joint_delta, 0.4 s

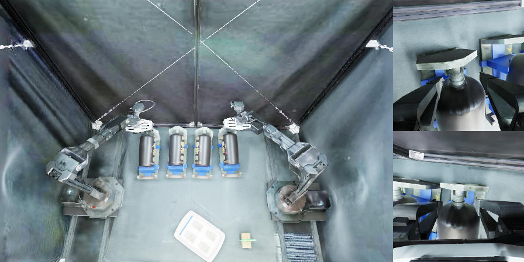R joints -55 8 12 8 52 27, 346 -183 135, 19 27 -95, 13 -96 -24, 49. L joints 64 -2 27 -14 45 -17, 326 257 133, 22 -31 -92, -8 -95 30, 48. Camera -227 -1 1260, 45 0 -89, 2 -100 1

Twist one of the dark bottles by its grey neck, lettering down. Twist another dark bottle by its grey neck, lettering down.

R500510506501500495499 L500502511500499506499
